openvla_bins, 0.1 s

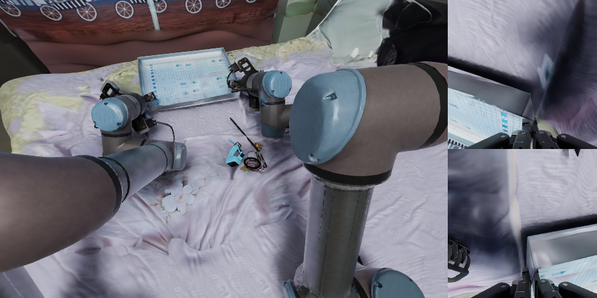R 53 -259 902, -32 -27 91, -95 7 -31, 5. L -293 -180 828, -7 -34 94, -93 36 6, 4. Camera 785, 0 -41 -91

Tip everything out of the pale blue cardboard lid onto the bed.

128 128 128 128 128 128 0 128 128 128 128 128 128 0
